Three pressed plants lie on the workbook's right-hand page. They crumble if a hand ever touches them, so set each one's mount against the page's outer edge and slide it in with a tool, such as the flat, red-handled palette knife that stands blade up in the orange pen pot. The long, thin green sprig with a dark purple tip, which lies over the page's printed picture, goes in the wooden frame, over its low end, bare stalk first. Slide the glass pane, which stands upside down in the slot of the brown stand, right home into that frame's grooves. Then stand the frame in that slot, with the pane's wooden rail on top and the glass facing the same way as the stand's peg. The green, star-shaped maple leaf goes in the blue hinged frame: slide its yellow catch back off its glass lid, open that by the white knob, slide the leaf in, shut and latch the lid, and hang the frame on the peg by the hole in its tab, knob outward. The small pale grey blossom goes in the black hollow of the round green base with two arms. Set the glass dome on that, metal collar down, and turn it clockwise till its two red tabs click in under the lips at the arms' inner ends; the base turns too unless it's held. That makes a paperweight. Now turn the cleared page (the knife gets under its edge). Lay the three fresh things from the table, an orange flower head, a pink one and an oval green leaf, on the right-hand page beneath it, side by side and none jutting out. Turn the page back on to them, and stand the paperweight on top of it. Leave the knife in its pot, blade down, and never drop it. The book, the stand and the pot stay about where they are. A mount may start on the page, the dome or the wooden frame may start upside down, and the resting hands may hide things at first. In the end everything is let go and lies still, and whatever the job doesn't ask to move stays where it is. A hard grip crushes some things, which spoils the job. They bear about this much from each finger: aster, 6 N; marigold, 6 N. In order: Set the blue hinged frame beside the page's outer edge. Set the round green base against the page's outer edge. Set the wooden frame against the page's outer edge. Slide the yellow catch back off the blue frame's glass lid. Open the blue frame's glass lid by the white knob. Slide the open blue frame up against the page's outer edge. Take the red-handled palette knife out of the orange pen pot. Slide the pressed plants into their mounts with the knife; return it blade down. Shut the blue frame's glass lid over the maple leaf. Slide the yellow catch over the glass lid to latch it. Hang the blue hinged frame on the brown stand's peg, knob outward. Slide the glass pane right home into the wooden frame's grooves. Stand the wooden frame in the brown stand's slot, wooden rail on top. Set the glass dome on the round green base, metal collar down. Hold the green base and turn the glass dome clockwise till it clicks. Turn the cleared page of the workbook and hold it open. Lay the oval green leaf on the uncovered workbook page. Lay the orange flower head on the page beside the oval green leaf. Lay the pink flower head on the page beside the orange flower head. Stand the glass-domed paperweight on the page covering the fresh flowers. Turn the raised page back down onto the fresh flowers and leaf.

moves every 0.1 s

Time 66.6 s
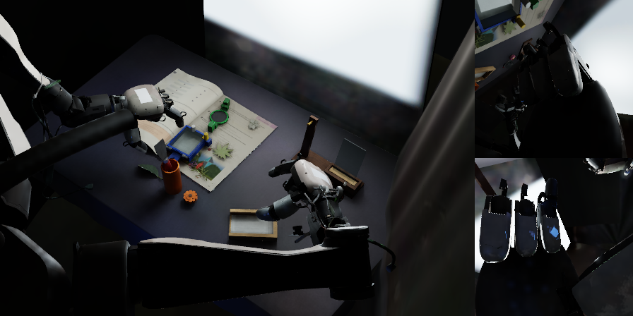C551 R517739416408529526472496404094 L450752472550576458579479557095

R500501500499499495500 L500485500
R499502499499498490500 L501471500
R499500499498498489500 L501463502
R498499498498497487500 L501461507507504501500
R499500498498497484500 L501463509512508504500
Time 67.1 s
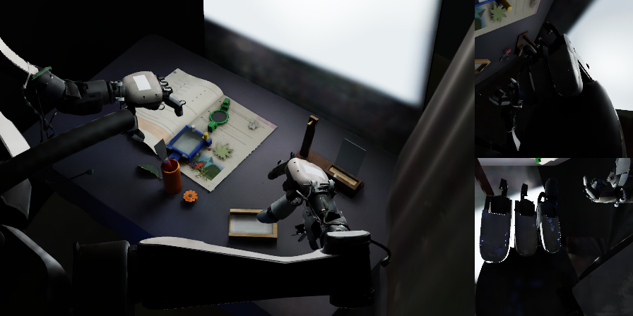C551 R517741415415548521476499403094 L451740473547578459582479554095

R498500498498497484500 L502474511515510505500
R497499498497497485500 L502485512515510505500
R497499497497497484500 L502493511515511505500
R497500497497497484500 L504495510515511505500
R495500497497497485500 L504495511515511504500
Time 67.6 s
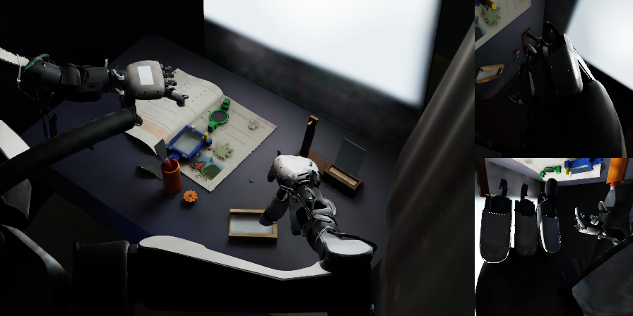C551 R517743415434574514482502402094 L452733476533590472592476532095

R494500497497497485500 L505495510515511504500
R492500497497497485500 L505496510515511505500
R491501496497496486500 L506496510515512505500
R489501497498496487500 L505496510515512505500
R490502497498496486500 L505496511515511504500
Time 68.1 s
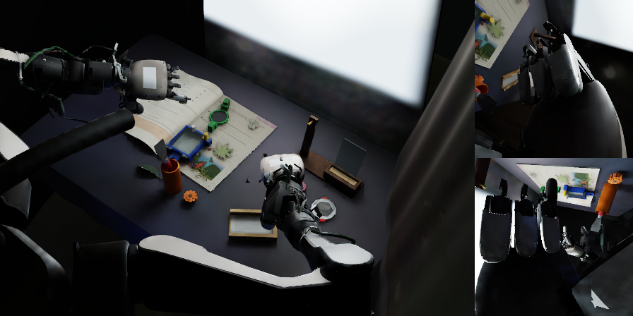C551 R518744414460592506488502401094 L453731481521597491598479507095

R490501498498496486500 L505496510515511504500
R488502499498496486500 L506496510515512505500
R488502500498496486500 L506495510515512505500
R488502500498496486500 L506495510515512504500
R488501500499497493500 L506496510515512504500
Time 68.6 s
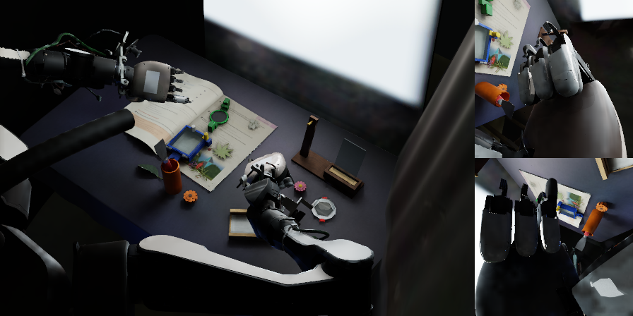C551 R517746413487599500494500400094 L454729485513598512598489484095

R490500501 L506496510515512505500
R496500500 L505497506509507503500
L505497505509506502500
L505497505510508502500
L505497505509508502500
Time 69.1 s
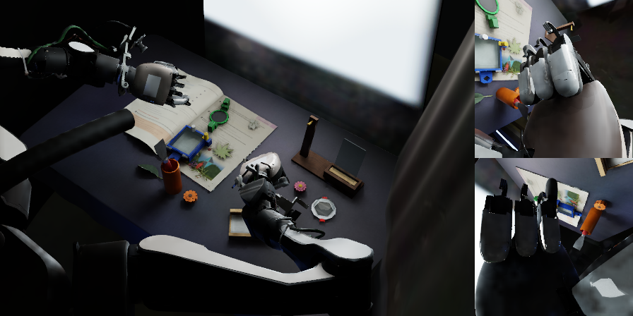C551 R515746413487599500495500400094 L455728488509596527596499471095

L505497506509508503500
L506496507511509503500
L506496506510508502500
L504498503505505501500
L503499501
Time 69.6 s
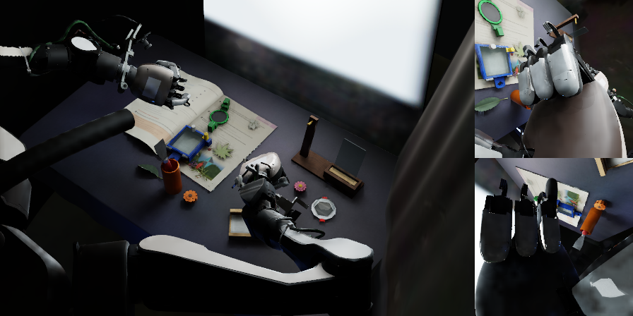C551 R515746413487599500495500400094 L456727491508592538592507462095

L503500500
L503500500
L503500499
L502500499
hold
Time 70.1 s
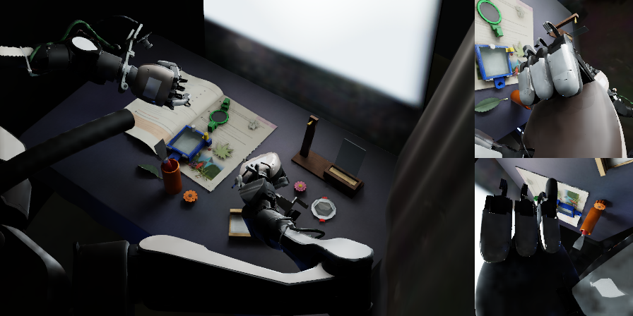C551 R515746413487599500495500400094 L456727491509592538592507461095

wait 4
R505514502500500506500 L502508498495501502500
R510528503500500511500 L505517496490502504500
R518532500498500508500 L506517496491503505500
R522535500498501507500 L507519495491504505500
R521537502499501510500 L508520494490504505500
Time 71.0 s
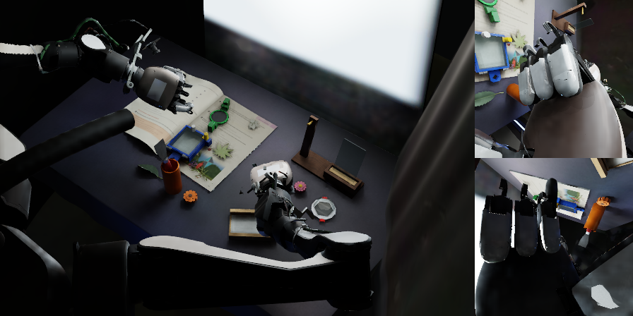C551 R517756415466594503495502400094 L458734489504597524590507457095

R519534501499500507500 L506519495490503504500
R515521500 L507522494489504505500
R508509501 L507527493486504507500
R502503500 L509529493485505507500
L510530492485505507500
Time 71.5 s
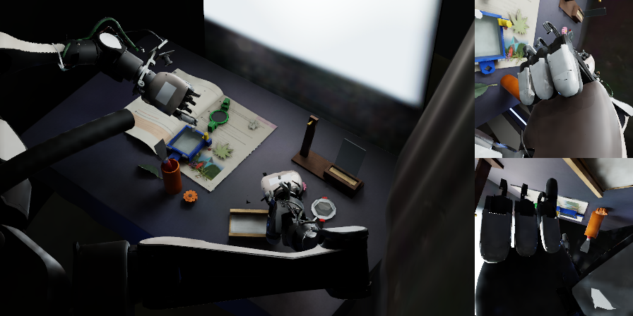C551 R521763415463593502495500400094 L461744486495600501587505451095

L509528492486505507500
L509525493488504505500
L507521494490503504500
L504514496494502503500
L504510496495502502500
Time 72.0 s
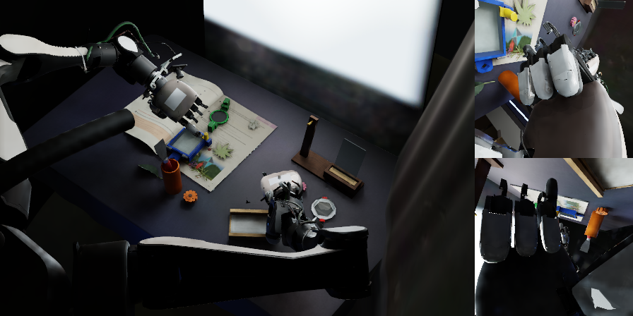C551 R521763415463593502495500400094 L464754483487598485584503445095

L503510496495502503500
L502510497495501503500
L502510497496501502500
L501509497496501502500
L501509498495501502500
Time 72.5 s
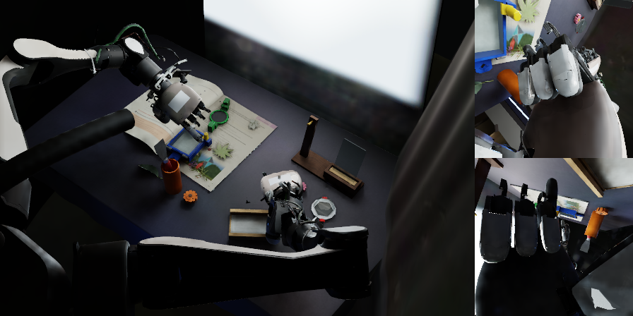C551 R521763415463593502495500400094 L465757482484596478583501444095

L502509497495501502500
L501507498497501502500
L501504498
hold
hold
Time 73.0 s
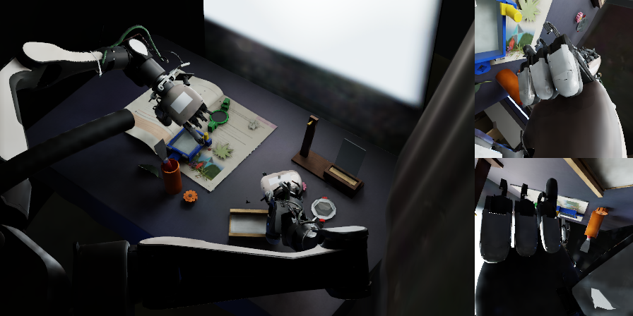C551 R521763415463593502495500400094 L466759482482595475582500443095

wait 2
L499507501
L500513501
L500516500
L501515499500499500500
L502512498
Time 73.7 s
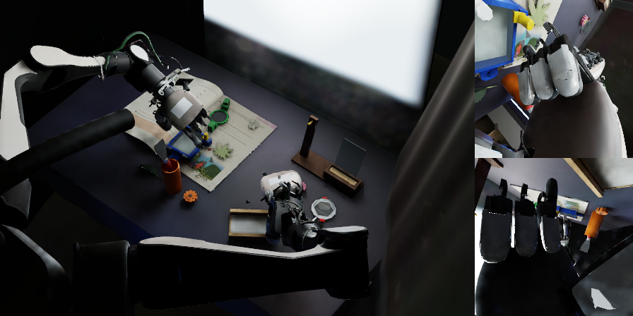C551 R521763415463593502495500400094 L465764482482595475582501443095

L501507499
L501506500
L501507500
L500508500
L501508499
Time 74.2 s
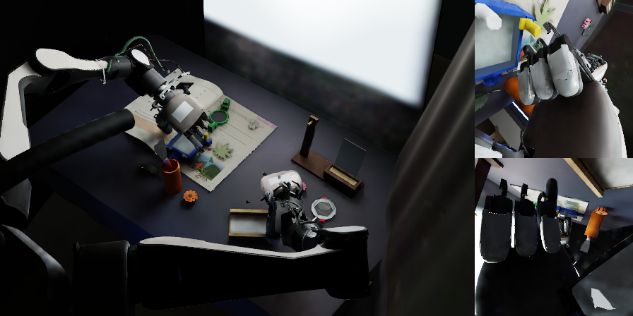C551 R521763415463593502495500400094 L465768482482595475583501444095

L501507500
L501504500500500500460
L501501499500500500460
L500500499500500500460
L500500500500500500460
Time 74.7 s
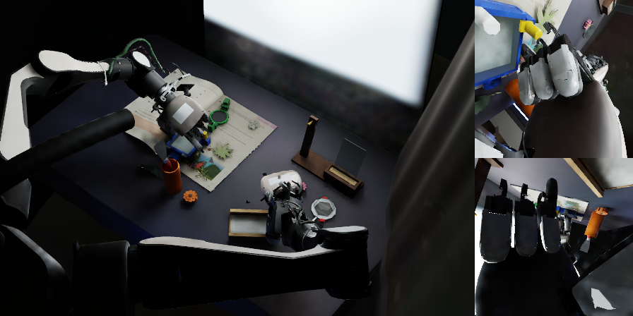C551 R521763415463593502495500400094 L466769482482595475583501444077

L500500500500500500460
L500500500500500500460
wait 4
L501483500
L502465499500499500490
L512470495501491500490
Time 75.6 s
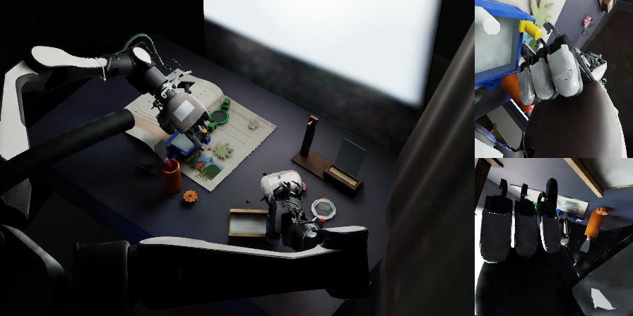C551 R521763415463593502495500400094 L466764481480595474584502446077

L522481494503483500490
L525495490503480502490
L528499486502481501490
L529500485501481501490
L528500485500481501490
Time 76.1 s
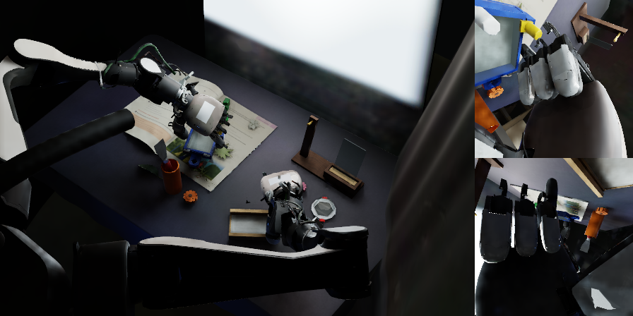C551 R521763415463593502495500400094 L477762476485595472596507473077

L528500486500481500490
L528501487500480500490
L527501486500480501490
L528501485500481500490
L529501484501482499490
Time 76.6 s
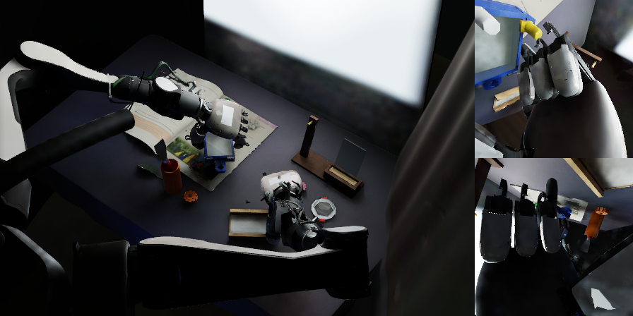C551 R521763415463593502495500400094 L488763473495595469599508508077

L528502483499481500490
L527502484500481500490
L528501485501481499490
L528501485502482499490
L527501485502482499490
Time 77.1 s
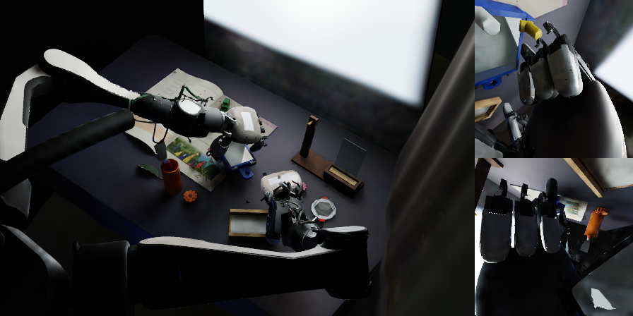C551 R521763415463593502495500400094 L501764466507595470589508544077

L526501485502481498490
L527501485502481498490
L526500487503481498490
L525500487502482497490
L517499490502489498490
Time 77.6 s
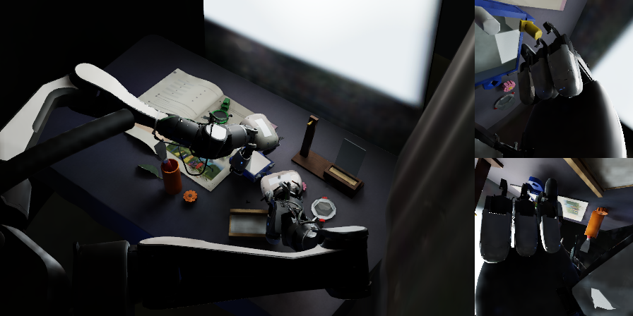C551 R521763415463593502495500400094 L511766461519595476571504570077

L513503492502493499490
L511506494501493498490
L509507498502493498490
L506506498502496499490
L504506499
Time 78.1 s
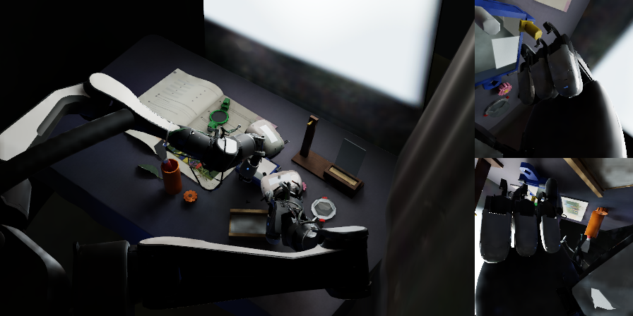C551 R521763415463593502495500400094 L514769459523595480564501577077

L503505500
L502506500
L501506501
L501505501
L502502501500500500521
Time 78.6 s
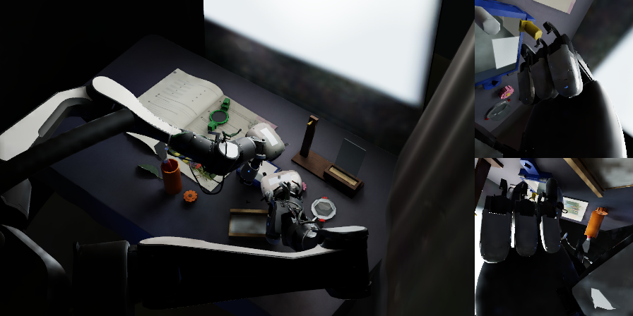C551 R521763415463593502495500400094 L514771459523595480564501577077

L501500500500500500521
L501500500500500500516
L501500500500500500510
L501500500500500500507
L501500500500500500505
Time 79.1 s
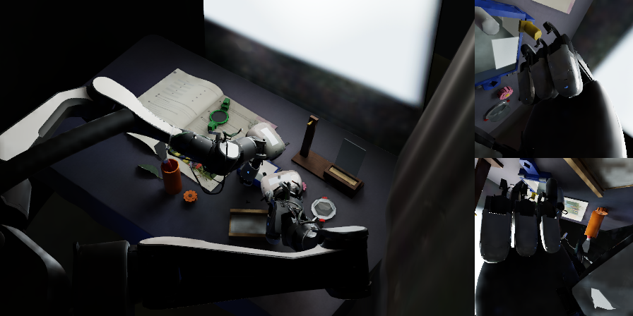C551 R521763415463593502495500400094 L515772459523595480563500577087

hold
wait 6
L500484500
L500469500
L497464504501505500500
L492469512502511502500
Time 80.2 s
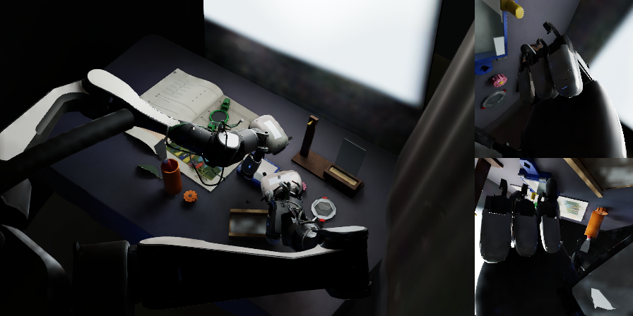C551 R521763415463593502495500400094 L516762459521596480569500573087

L487484516501511503493
L487495514500509503493
L485500515502513504500
L484500517503517505500
L485501515502515504489
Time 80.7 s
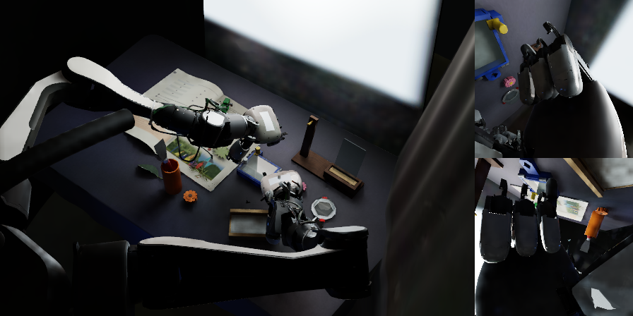C551 R521763415463593502495500400094 L510759465509598481584503554084

L486500515501510502489
L485501516503513503493
L483501517504517503500
L484501515503514502489
L485501514503511502489
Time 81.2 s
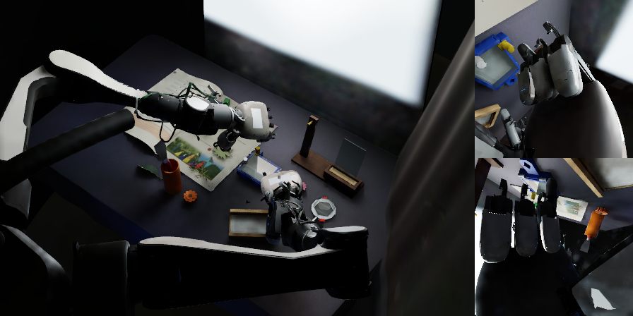C551 R521763415463593502495500400094 L504759472500599486594505533070

L484501516504513502493
L483501518505516502500
L483501517504514501489
L485500515503510500489
L483500518505512501491
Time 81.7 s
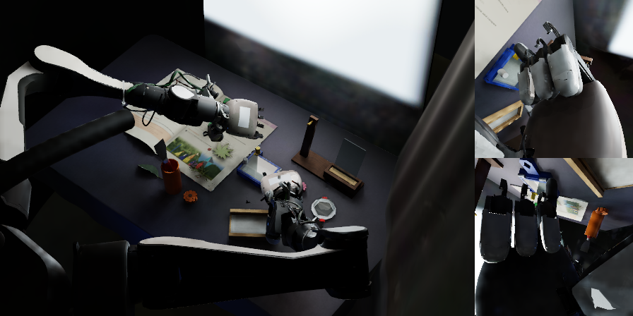C551 R521763415463593502495500400094 L498759478495600494599505510057

L482501519507515500495
L482501518506514500489
L484501514502509499491
L484500517505512499490
L483501517506513499494
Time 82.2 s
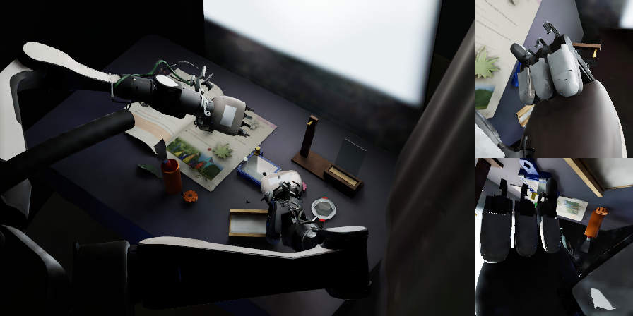C551 R521763415463593502495500400094 L491760485496600506599505485044

L482501519506513499500
L483501518506512499500
L485500516505510499500
L490500509502505499500
L493500508502504499500
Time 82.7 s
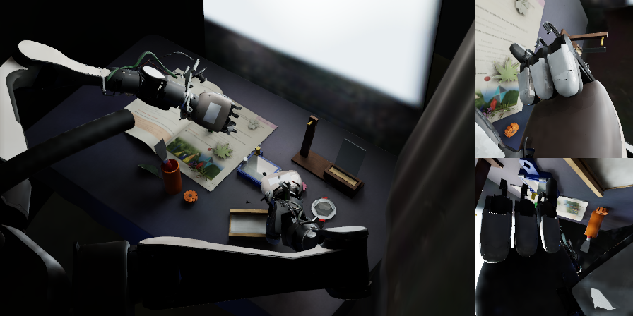C551 R521763415463593502495500400094 L486760491500599515595505469042

L493501507503505499500
L493501507503505500500
L492501507502505500500
L493500508503505499500
L492501508503504499500
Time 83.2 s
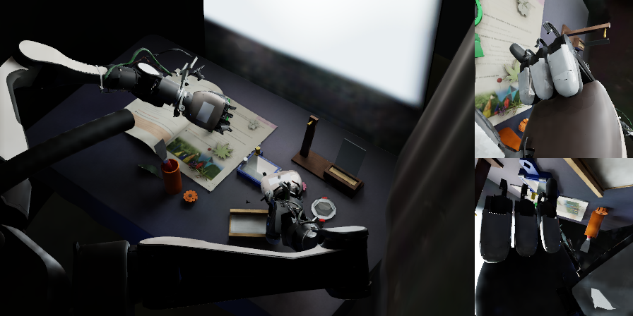C551 R521763415463593502495500400094 L483760494503598520592505461042

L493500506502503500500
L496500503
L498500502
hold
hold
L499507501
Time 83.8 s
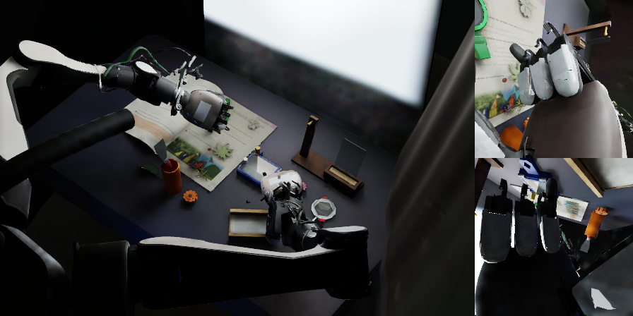C551 R521763415463593502495500400094 L482760495504598521591505459042

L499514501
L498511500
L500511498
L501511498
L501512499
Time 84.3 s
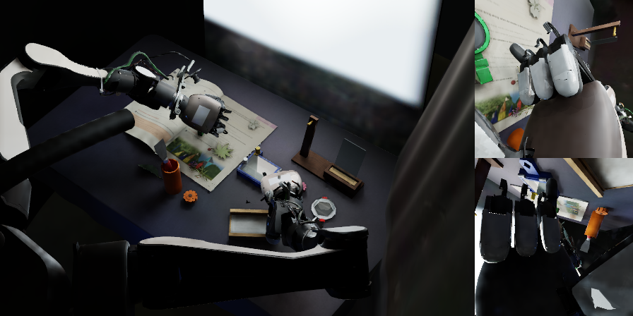C551 R521763415463593502495500400094 L481765496503598522591506459042

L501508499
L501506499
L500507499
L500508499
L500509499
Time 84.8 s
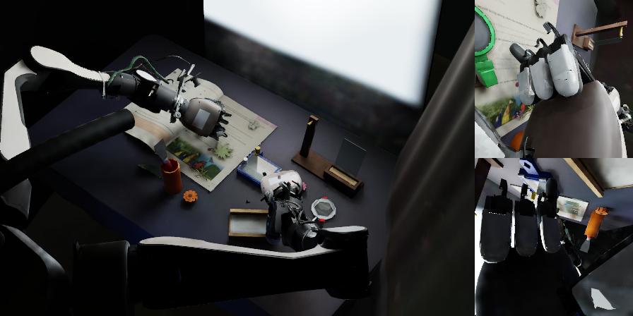C551 R521763415463593502495500400094 L481768497503598522591506459042

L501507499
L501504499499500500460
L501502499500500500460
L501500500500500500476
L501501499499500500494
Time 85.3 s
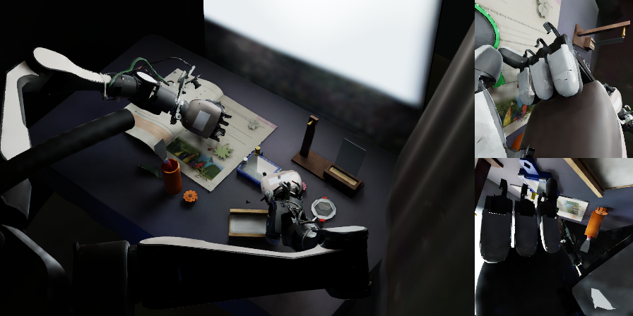C551 R521763415463593502495500400094 L481770497503598522591506459000

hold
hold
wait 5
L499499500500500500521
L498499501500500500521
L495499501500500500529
